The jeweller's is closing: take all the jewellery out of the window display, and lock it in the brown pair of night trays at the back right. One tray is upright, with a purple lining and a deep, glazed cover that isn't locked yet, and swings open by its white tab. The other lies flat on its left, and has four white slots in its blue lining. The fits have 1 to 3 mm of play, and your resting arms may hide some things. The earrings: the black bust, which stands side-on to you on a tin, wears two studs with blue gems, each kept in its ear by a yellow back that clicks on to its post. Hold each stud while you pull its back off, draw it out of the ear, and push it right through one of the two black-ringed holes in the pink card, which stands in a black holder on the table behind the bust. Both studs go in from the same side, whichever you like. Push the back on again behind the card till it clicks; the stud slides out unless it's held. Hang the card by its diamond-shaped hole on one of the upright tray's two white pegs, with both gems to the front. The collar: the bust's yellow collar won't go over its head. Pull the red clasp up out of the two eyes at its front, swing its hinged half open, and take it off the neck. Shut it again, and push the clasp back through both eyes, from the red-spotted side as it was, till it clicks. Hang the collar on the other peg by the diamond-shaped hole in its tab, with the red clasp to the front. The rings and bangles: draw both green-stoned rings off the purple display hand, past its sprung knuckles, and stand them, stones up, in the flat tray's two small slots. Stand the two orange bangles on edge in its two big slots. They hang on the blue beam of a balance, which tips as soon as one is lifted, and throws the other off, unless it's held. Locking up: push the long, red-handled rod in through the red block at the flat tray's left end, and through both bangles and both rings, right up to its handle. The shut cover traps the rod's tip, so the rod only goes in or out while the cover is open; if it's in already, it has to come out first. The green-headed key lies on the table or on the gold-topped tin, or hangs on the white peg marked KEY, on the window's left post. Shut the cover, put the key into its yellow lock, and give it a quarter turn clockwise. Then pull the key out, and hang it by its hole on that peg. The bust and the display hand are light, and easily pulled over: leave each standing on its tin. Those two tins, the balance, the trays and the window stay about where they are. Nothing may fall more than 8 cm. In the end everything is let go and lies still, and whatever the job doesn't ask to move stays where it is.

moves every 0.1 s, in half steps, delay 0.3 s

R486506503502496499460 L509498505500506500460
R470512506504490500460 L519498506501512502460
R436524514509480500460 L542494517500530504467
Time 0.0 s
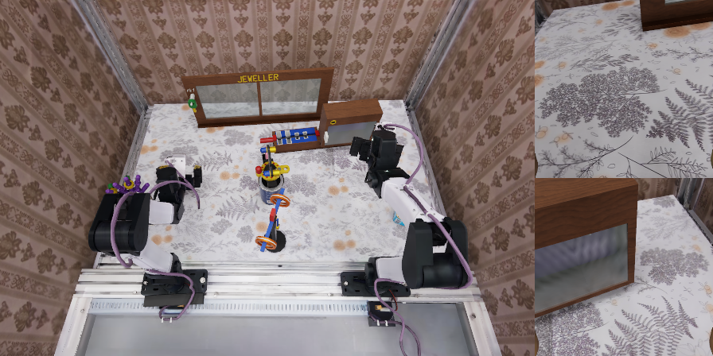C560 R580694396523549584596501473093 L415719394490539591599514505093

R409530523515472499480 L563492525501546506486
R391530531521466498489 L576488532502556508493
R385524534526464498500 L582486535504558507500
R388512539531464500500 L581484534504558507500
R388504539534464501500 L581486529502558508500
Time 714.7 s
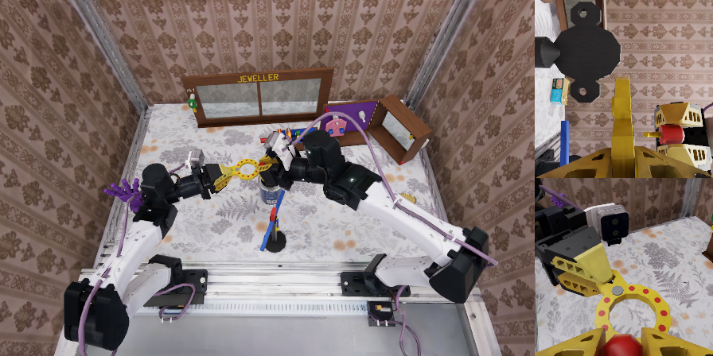C560 R488658353413535536539502592018 L470670356593503537501400504010

R506500535505510496490 L514488460508526498491
R505500538505510496490 L514488460508526498491
R504500536505510496490 L514488460508526498491
R504500536505510496490 L514488460508526498491
R507500537505510496490 L514488460508526498491
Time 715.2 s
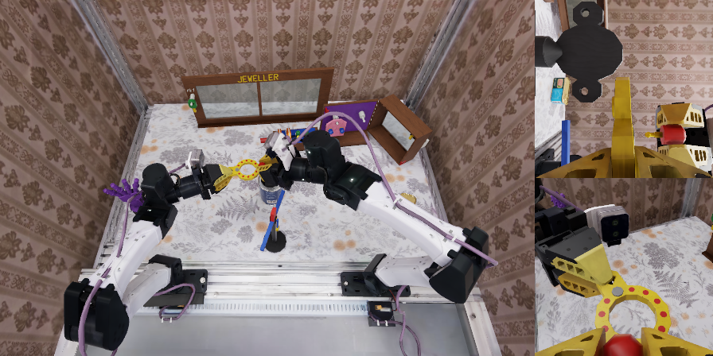C560 R488658353413535536539502592018 L470670356593503537502400505010

R504500536505510496490 L514488460508526498491
R504500536505510496490 L513488463508526498492
R506500535505510496490 L513488463508524498491
R507500537505510496490 L512488465508522498491
R506500535505510496490 L511488468506520499491
R504500536505510496490 L511488468508520498491
R504500536505510496490 L511488468508520498491
R506500535505510496490 L511488468508520498491
R506500535505510496490 L511488468506520499491
R507500537505510496490 L511490468506520499491
R504500536505510496490 L508490471506518499491
R506500535505510496490 L507490474506516499491
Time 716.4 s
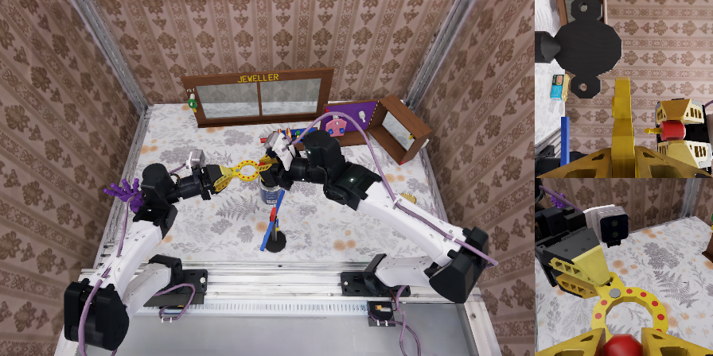C560 R488658353413535536539502592018 L470670355594503535501400505010

R507500537505510496490 L507490474506516499491
R504500536505510496490 L507490474506516499491
R504500536505510496490 L508490476506516499491
R505500538505510496490 L508490476506516499491
R504500536505510496490 L508490476506516499491
R504500536505510496490 L508490476506516499491
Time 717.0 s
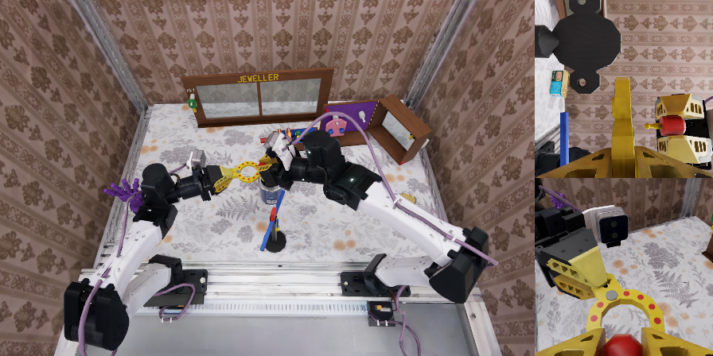C560 R488658353413535536539502592018 L470670354594503533501400504010

R506500535505510496490 L508490476506514499491
R507500537505510496490 L506490477506514499491
R504500536505510496490 L506490477506514499491
R504500536505510496490 L506490477506514499491
R507500537505510496490 L506490477506514499491
R505500538505510496490 L506490477506514499491
R504500536505510496490 L507490479506514499492
R504500536505510496490 L506490481506512499491
R506500535505510496490 L505490482506512499491
R506500535505510496490 L505492484506510499491
R504500536505510496490 L505492484506510499491
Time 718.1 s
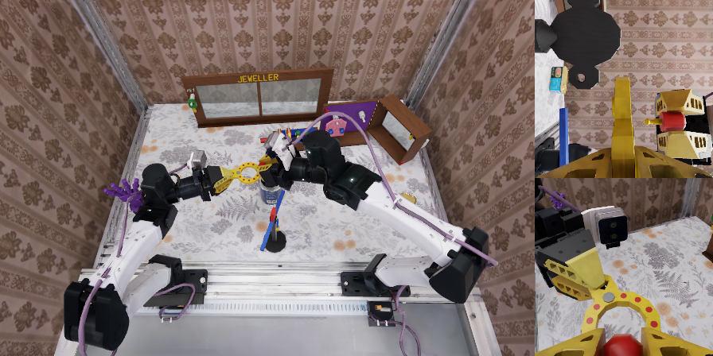C560 R488658353413535536539502592018 L471670353595503531501400504010

R504500536505510496490 L505492484504510500491
R504500536505510496490 L504494485504510500491
R504500536505510496490 L504494485504510498491
R504500536505510496490 L505494484504510498491
R507500532503510496490 L505494484504510498491
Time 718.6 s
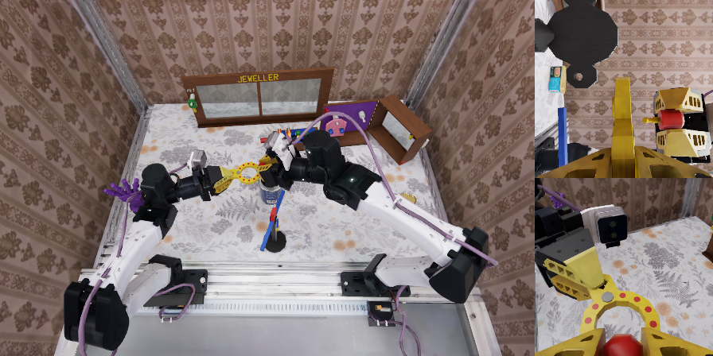C560 R488658353413535536539502592018 L471670353595502531501400503010

R507500523503508496490 L505496484502510499492
R506498513504504498490 L504498485500510500491
R504498509 L504498485500510500491
R504500509 L504498485500510500491
R504500509 L504498485500510500491
